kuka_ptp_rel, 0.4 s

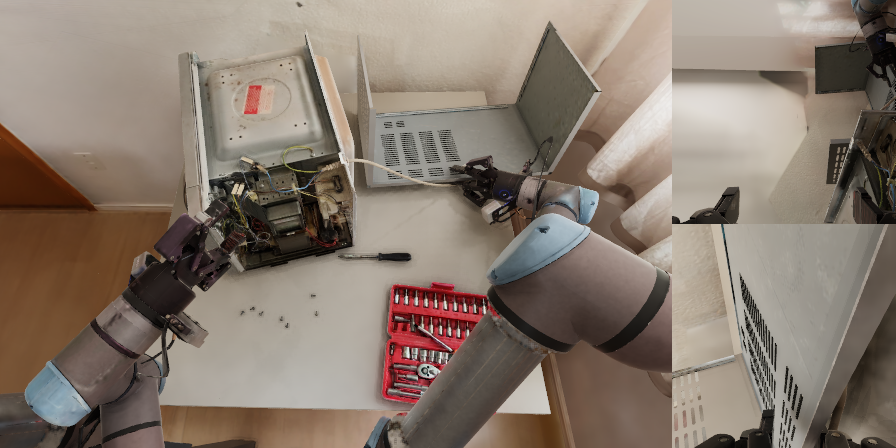R joints 56 -44 94 -134 -22 -163, 749 -352 49, 48 80 -37, -51 -9 -86, 31. L joints 24 -112 151 -219 -57 -89, 405 80 412, 84 -54 0, 0 -1 -100, 87. Camera 154 -111 915, 45 7 -89, 7 -100 -4

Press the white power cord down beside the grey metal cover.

R: PTP_REL {A1 -1.07, A2 -1.46, A3 2.19, A4 1.88, A5 -0.15, A6 -2.80}
R: GRIP(30.3)
L: GRIP(87.3)
